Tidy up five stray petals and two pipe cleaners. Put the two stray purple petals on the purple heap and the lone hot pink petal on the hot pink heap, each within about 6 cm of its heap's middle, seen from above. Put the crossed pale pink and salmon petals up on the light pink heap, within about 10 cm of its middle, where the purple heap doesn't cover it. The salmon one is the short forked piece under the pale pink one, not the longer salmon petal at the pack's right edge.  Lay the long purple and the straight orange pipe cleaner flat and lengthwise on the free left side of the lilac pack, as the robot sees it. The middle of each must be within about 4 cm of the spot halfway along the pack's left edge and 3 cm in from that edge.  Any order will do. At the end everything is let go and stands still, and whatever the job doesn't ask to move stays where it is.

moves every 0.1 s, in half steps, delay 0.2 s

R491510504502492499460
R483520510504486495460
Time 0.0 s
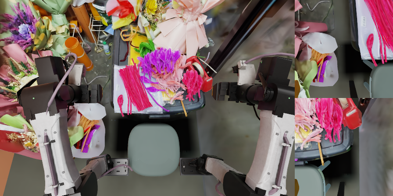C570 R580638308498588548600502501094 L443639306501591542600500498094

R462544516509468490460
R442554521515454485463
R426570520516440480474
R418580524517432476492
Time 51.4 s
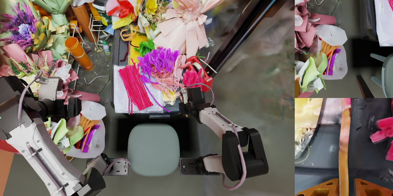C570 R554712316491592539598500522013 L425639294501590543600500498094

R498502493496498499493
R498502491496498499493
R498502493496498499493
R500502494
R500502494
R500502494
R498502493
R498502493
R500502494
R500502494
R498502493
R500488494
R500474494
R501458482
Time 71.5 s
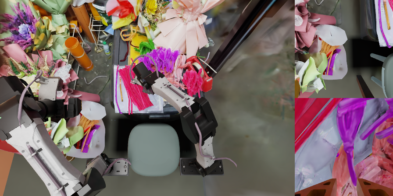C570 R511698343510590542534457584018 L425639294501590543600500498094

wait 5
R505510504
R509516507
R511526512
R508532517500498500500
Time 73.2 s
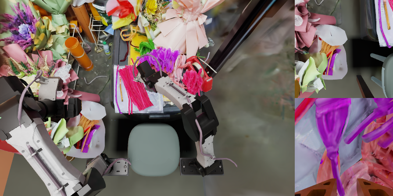C570 R514702348509588546534454582018 L425639294501590543600500498094

R496540499494498498500
R497540497494498498500
R497540497492498498500
R498536493492498498500
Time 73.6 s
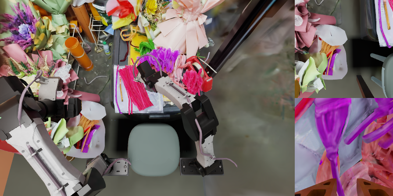C570 R514702349509588546534454582018 L425639294501590543600500498094

R497522497
R499514498
R499512498
R501510498
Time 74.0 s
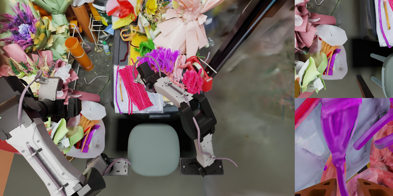C570 R514705348509589545533455583018 L425639294501590543600500498094

R501508498
R501508498
R501508498
R501508498
R502508499
R502508499
R502506499
R501506498498500499493
R502506499498500499493
R502504499
hold
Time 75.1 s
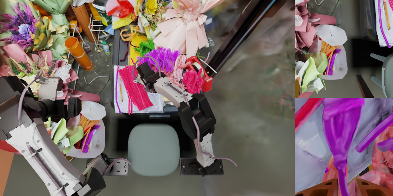C570 R514706348509589544533455583013 L425639294501590543600500498094

hold
hold
R502500499500502500488
R502500499500502500488
R502498499500502500493
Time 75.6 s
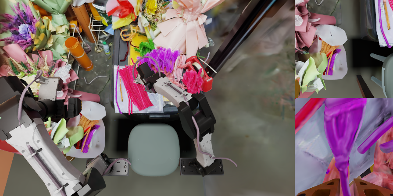C570 R514707348509589544533456584009 L425639294501590543600500498094

R501500498500502500493
R500498500500502500493
hold
hold
hold
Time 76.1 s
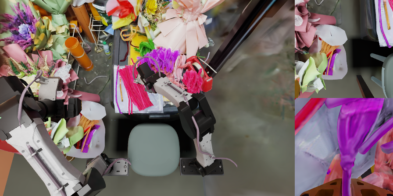C570 R514707348509590544533456583007 L425639294501590543600500498094

hold
R499486502498500493493
R500474500495500488493
R502464501496498484493
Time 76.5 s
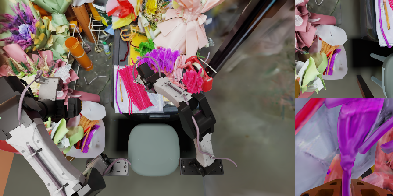C570 R514707348510590543533457584007 L425639294501590543600500498094

R500454500501498484493
R499454496504498485493
R500452494508498488493
R498454487511496491493
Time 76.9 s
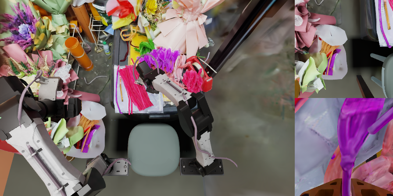C570 R518705344519592534530462587007 L425639294501590543600500498094

R499450483510496493493
R503444476510496495493
R506436471509496496493
R503424476512500501493
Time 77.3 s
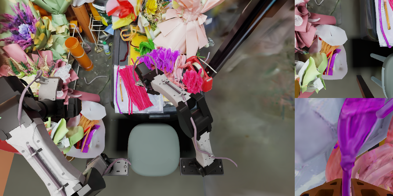C570 R520704342525591533527461588007 L425639294501590543600500498094

R499414483517504507493
R493384488531518521493
R492362485541532532493
R490344485547542539493
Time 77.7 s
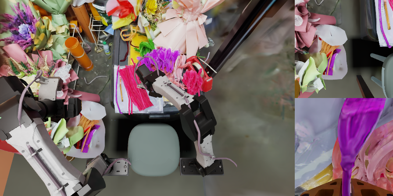C570 R523701337528591531529462588007 L425639294501590543600500498094

R487340488550550543493
R487366501545546540493
R487390515540542534493
R483424543538538534493
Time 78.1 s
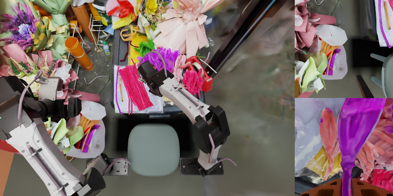C570 R523684334521589541552454572007 L425639294501590543600500498094

R481444565542540535493
R481460582537530529493
R489476588527524520493
R494490588518514511493
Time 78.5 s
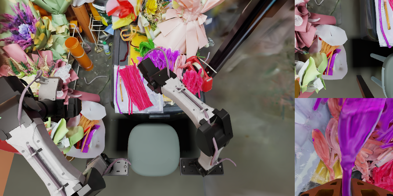C570 R520679339517585550571455554007 L425639294501590543600500498094

R493494583515508506493
R492494571515502506493
R492496558515500506493
R491482539513496504493
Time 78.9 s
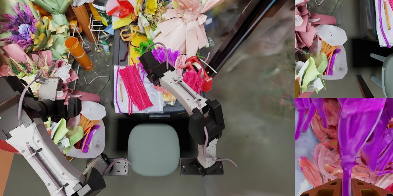C570 R521684351518584551578456545007 L425639294501590543600500498094

R493478533512496503493
R494478527512498503493
R494476527512498503493
R495476526512498503493
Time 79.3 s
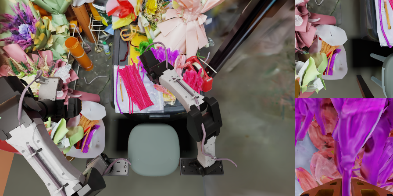C570 R520686354518583552578456544007 L425639294501590543600500498094

R495476524510498503493
R498480520508498502493
R499484512
R498484508
